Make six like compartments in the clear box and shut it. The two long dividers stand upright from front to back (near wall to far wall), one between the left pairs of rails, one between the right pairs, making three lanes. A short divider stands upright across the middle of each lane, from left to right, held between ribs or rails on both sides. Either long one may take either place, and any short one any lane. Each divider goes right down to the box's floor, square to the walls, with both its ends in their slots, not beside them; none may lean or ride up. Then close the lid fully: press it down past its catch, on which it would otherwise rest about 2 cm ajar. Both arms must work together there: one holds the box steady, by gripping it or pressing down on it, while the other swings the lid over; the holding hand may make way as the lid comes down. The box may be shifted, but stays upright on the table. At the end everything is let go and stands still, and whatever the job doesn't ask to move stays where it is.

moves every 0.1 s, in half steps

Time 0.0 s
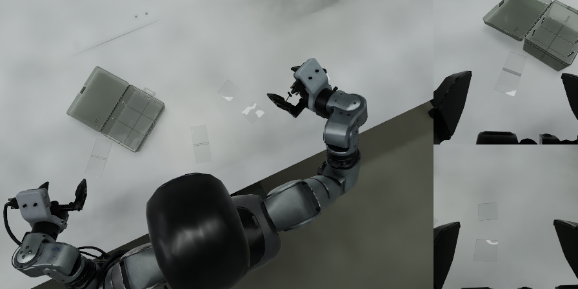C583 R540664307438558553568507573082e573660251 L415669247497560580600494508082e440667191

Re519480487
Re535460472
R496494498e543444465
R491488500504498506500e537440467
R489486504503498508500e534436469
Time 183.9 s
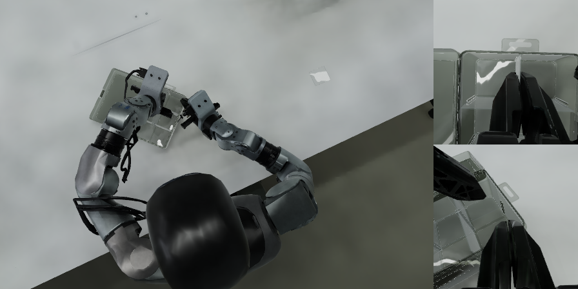C583 R478696304432539562572520566000e550675253 L465697307519586547593500463001e443646247

R502506496 L503486499
R502506496 L502482501
R503508497 L504480502
R503506499 L506478505
R503506499 L506476507
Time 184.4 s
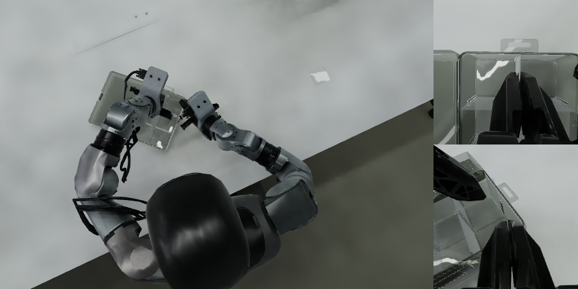C583 R478696303431539560571521567000e550675253 L464697306517588545593500464001e442645247

R504506500 L505474509505502498500
R504506500 L507474510506502496500
R505506503 L507476510506502496500
R505506503 L508476512506502496500
R505506503 L505478513507500499499
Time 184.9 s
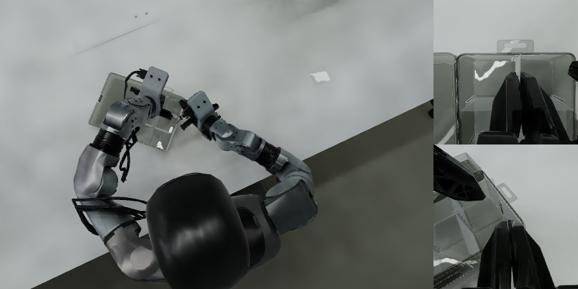C583 R478696303431539560571521567000e550675253 L465697306518588544593499463001e442645247

R505506503 L503480512507500499499
R505506503 L503484512506500496499
R505506503 L504486511505500498499
R504506500 L501492507
R504506500 L500496504
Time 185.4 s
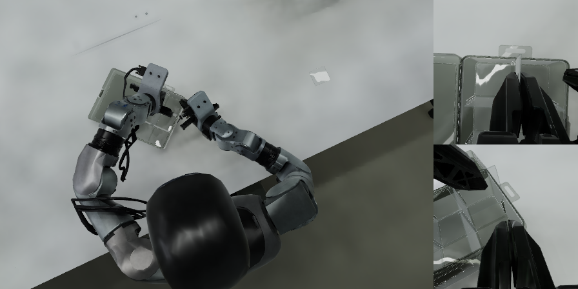C583 R478696303431539561571521567000e550675253 L465694308520586547593499463001e442644247

R504506500
R504506500
R504506500
R504506500
R504506500
R504506500
R504506500
R504506500
R504506500 L498502499
R504506500 L497502497
R504506500 L497500497
R504506500 L498500495
R504506500 L500502496
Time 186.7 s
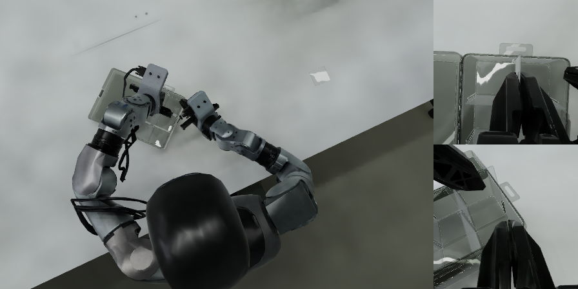C583 R478696303431539561571521567000e550675253 L465694307519586547593500463001e442644247

R504506500
R504506500 L499504497
R504506500 L499504497
R504506500 L498502499
R504506500 L497502501
R504506500 L497502501
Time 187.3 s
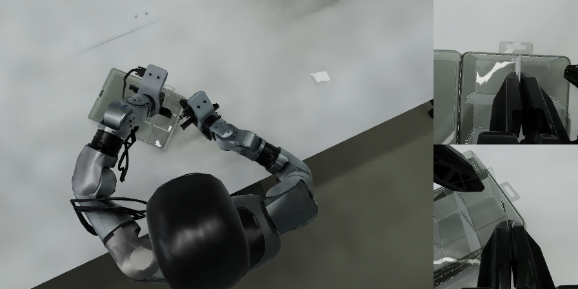C583 R478696303431539561571521567000e550675253 L465694307519586547593499463001e442644247

R504506500 L497502501
R504506500 L497502501
R504506500
R504506500
R504506500
R504506500
R504506500
R504506500
R504506500 L500502500
R504506500 L502504501
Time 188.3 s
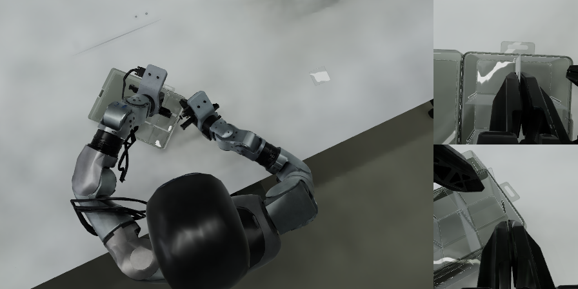C583 R478696303431539561571521567000e550675253 L464695307519586547593500463001e442644247

R504506500 L502504501
R504506500 L500506500
R504506500 L501506498
R504506500 L501506498
R504506500 L503504499
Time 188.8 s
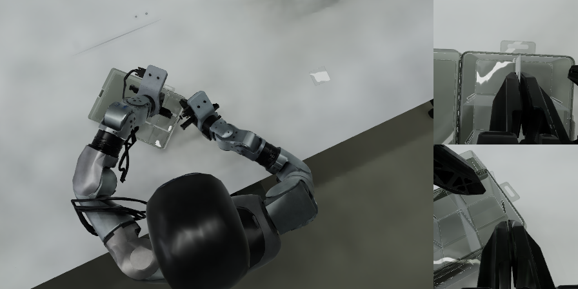C583 R478696303431539561571521567000e550675253 L464695307519586547593499463001e442645247

R504506500 L502502501
R504506500
R504506500
R504506500
R504506500
R504506500
R504506500
R504506500
R504506500 L500504500
R504506500 L500506500
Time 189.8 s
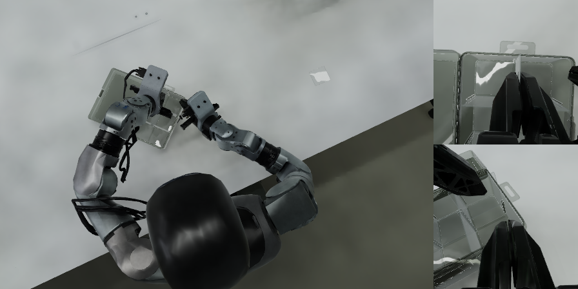C583 R478696303431539561571521567000e550675253 L465696307519586547593500463001e442645247

R504506500 L500506500
R504506500 L498508499
R504506500 L498510499
R504506500 L500510500
R504506500 L500510500
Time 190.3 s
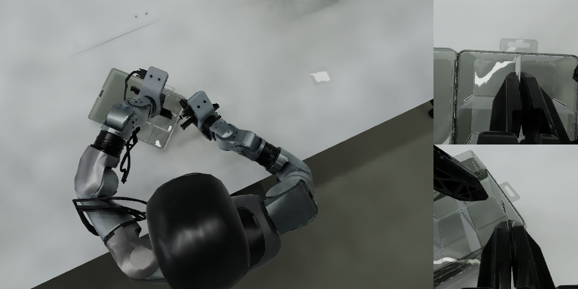C583 R478696303431539561571521567000e550675253 L465698307519586547593499463001e442646247

R504506500 L500510500
R504506500 L500512500
R504506500 L500512500
R504506500 L500512500
R504506500 L500510500
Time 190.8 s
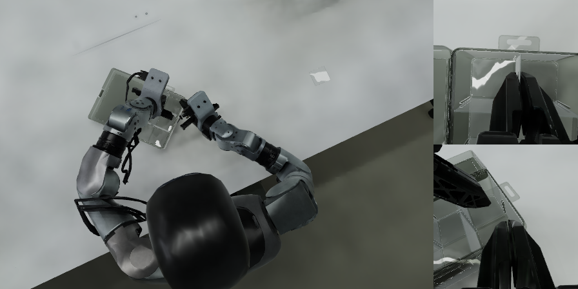C583 R478696303431539561571521567000e550675253 L465700307519586547593499463001e443647246

R504506500 L500510500
R504506500 L498508499
R504506500 L500508500
R504506500 L500508500
R504506500 L498508499
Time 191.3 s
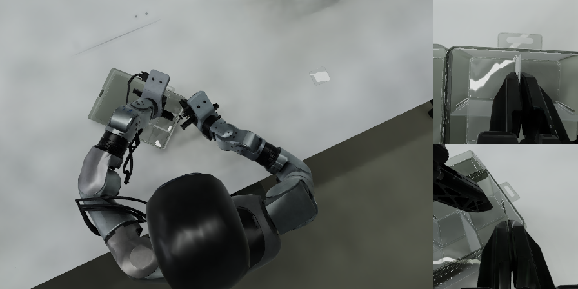C583 R478696303431539561571521567000e550675253 L465702307519586547593500463001e443648246

R504506500 L498506499
R504506500 L500506500
R504506500 L498508499
R504506500 L499508497
R504506500 L500500500
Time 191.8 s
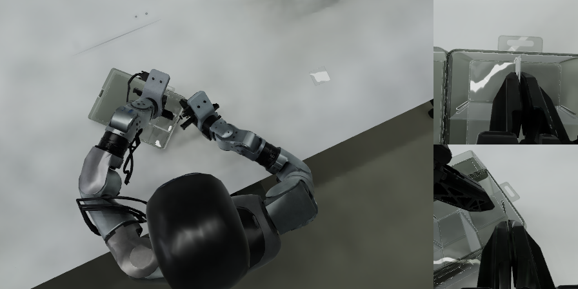C583 R478696303431539561571521567000e550675253 L465702307520586548593500463001e443649246

R504506500 L500500500500500500499
R504506500
R504506500
R504506500
R504506500
R504506500 L497500497
R504506500 L499500497
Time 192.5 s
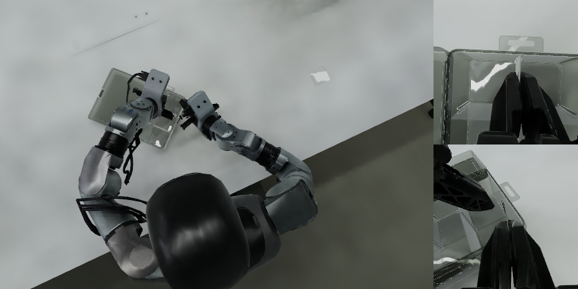C583 R478696303431539561571521567000e550675253 L465702307520586548593499463001e443649246

R504506500 L500500496
R504506500
R504506500
R504506500 L499500497
R504506500
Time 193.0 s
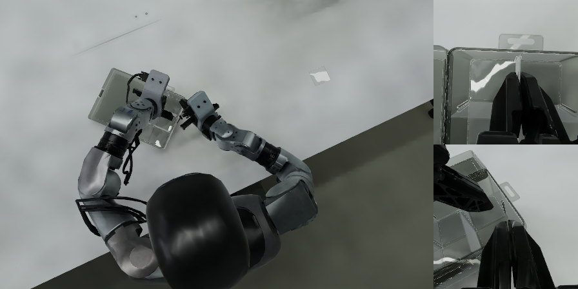C583 R478696303431539561571521567000e550675253 L465702307520586548593500463001e443649246

R504506500
R504506500
R504506500
R504506500
R504506500
R504506500
R504506500
R504506500
R504506500
R504506500 L502500501
R504506500
R504506500
R504506500
R504506500
R504506500
R504506500
R504506500
R504506500
R504506500
R504506500
R504506500 L500500500500502500517
R504506500 L500500500500502500517
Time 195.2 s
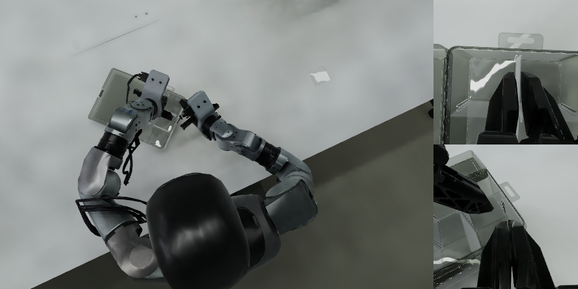C583 R478696303431539561571521567000e550675253 L465702307520586547593499463011e443649246

R504506500 L499500502500502500512
R504506500
R504506500
R504506500 L498496504
R504506500
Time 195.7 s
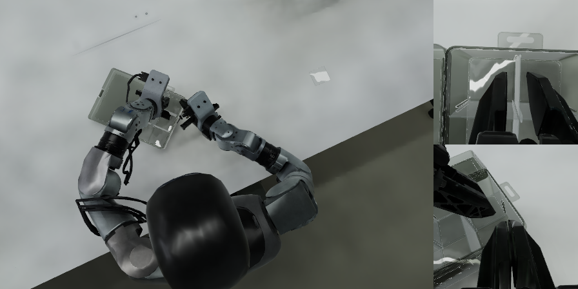C583 R478696303431539561571521567000e550675253 L465703307520586547593499462017e443648246

R504506500
R504506500
R504506500 L500492500
R504506500 L498484499
R504502500 L501460498
R504498500 L506440496
R510484498 L516426494499504488500
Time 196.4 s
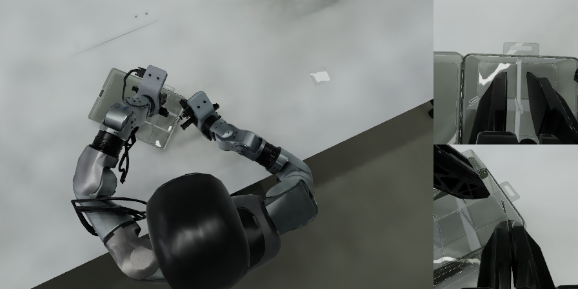C583 R478696303431540560571520567000e550675253 L464695308520585548592500462017e442645246

R514470498 L523422489498508481500
R512468499 L522438490498508481500
R522460506499510506540 L530438487499510478500
R534454513498516510540 L533432486499512473500
R539456516498518508540 L530430487500512471500
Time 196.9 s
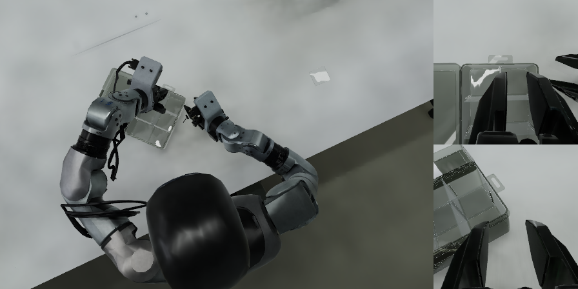C583 R485694302437547562576519562037e554674252 L468680306534581547589487456017e439638246

R547460522497522507533 L532428488500512471500
R557468529494528508520 L533426486499512469500
R557472529494528508508 L530428487498512471500e502484501
R563472531494530508500 L529430489498512471500e504484502
R568472534495532506500 L527426490499510473500
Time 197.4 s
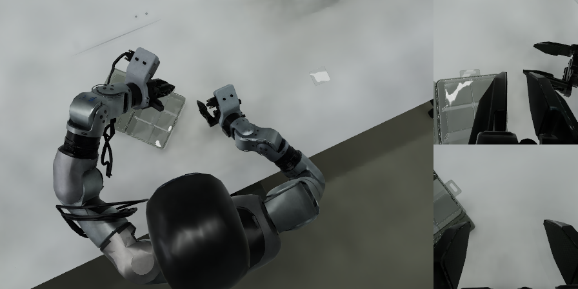C583 R499692306451552570587523544064e558673249 L475664304555572543580470448017e439633245

R561474530495528506500 L521434492500508476500
R563474531495528506500 L517452492500506480500
R569476532493532506500 L514464493499506484500
R562478528495528506500 L510472493499504488500
R564478529495530506500 L506484496499502493500
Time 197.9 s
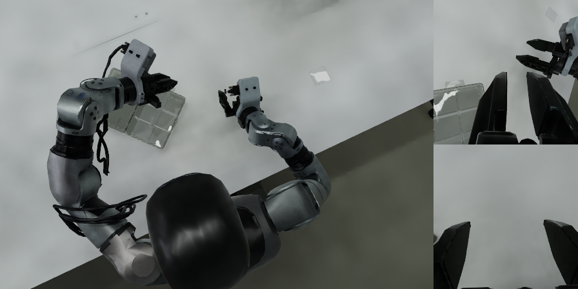C583 R514691311466558574594525523064e561672248 L478655303564566541574463444017e440629246

R571478533494532504500 L503496497
R565480532494530504500 L503496499
R568484529493532506500 L503496499
R573486532491536505500 L503496499
R560484528494530504500 L501496498
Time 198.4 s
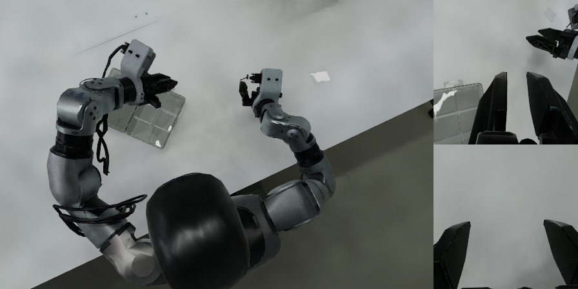C583 R529691315484565574597525499064e563670248 L478655303564565540574462444017e440629246

R557488524494532504500 L503496499
R560490523491536505500 L503498499
R567494527489544504500
R565496526489546504500e482506520
R566498524489546504500e479506521
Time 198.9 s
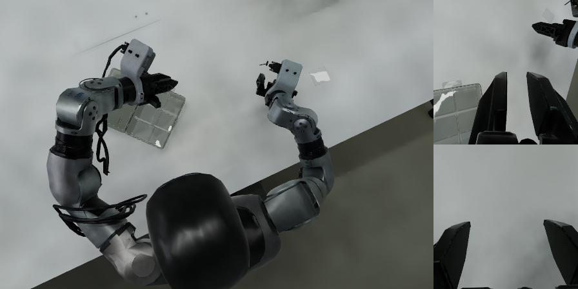C583 R542693318504573568593522471064e562670251 L478654303565565540573461444017e440629246

R568500520488546503500
R570500521488546501500
R568502520488546503500
R568500520488548503500
R568500520488548501500
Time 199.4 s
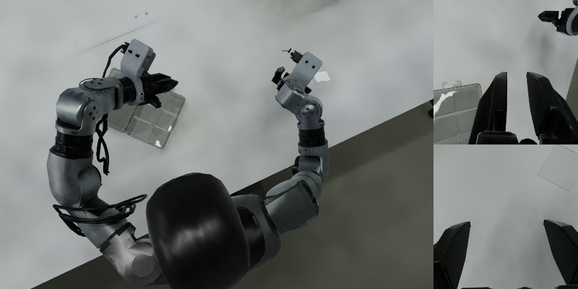C583 R556696321525581553579515441064e560669257 L478654303565565540573461444017e440629246

R566502519488548501500
R569502518488548501500
R569502518488546501500
R563500516491542500500
R549498514494534499500
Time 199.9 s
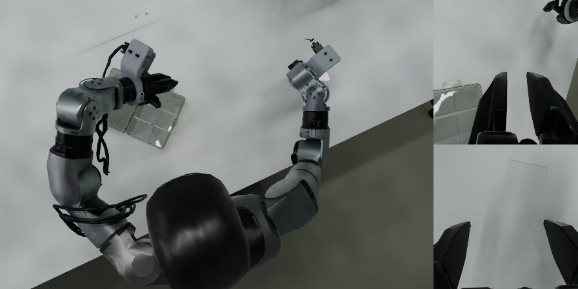C583 R569699323537586534559506419064e558665264 L478654303565565540573461444017e440629246

R541496512496530498500
R535492514498526499500
R531492514500522500500
R525492514500518500500 Le497492497
R520490514503516499500 Le497492497
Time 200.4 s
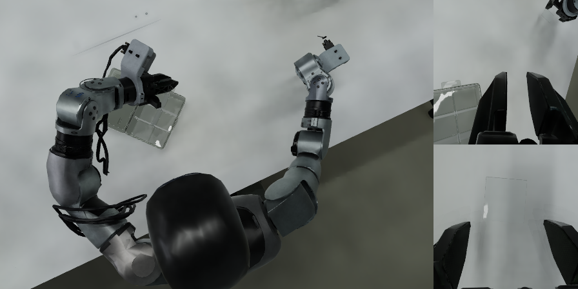C583 R575701323542588522546500411064e557662269 L478654303565565540573461444017e440629245

R516486514504512500500
R516486514505512498500
R515486516505512498500
R517486516505512498500
R515486516505512498500
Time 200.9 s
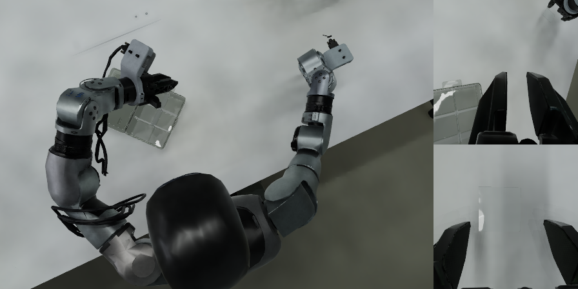C583 R578702324544588517541497409064e557660271 L478655303565565540574461445017e440628245

R509484515505508498500
R504482515507506499500
R504482515507504499500
R504480515509504500500
R504480515509504500500
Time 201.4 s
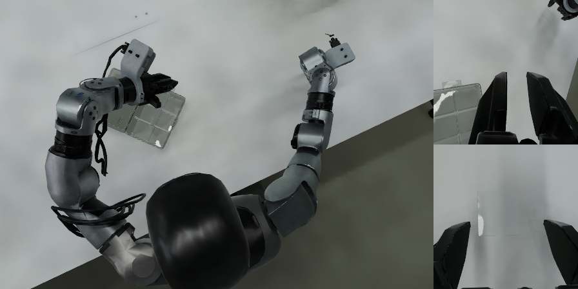C583 R579701324545588516538497408064e556659272 L478654303565565540573461444017e440628245

R501486512507502499500
R500490509
R499494506
hold
hold
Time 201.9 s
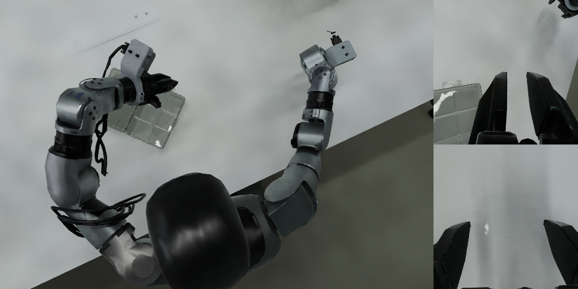C583 R579700326545587518538500407064e556659272 L478654303565565540573461444017e440628245

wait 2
R498508499501498494500
R495516497502496490500
R495526497505496485500
R495530497506496483500
R496528498505498485500
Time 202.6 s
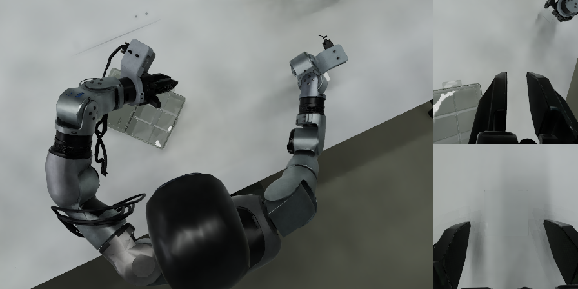C583 R577704325551583522540499408064e555662270 L478654303565565540573461444017e440628245

R499522497503498488500
R502518496502500492500
R503518495
R503520495
R501522494
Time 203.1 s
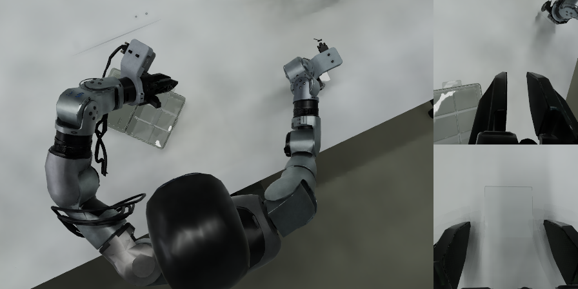C583 R577707326555580523541499409064e553664269 L478654303565565540573461444017e440628245

R501518494499500497500
R499514497
R499512497
R503512495
R500510496
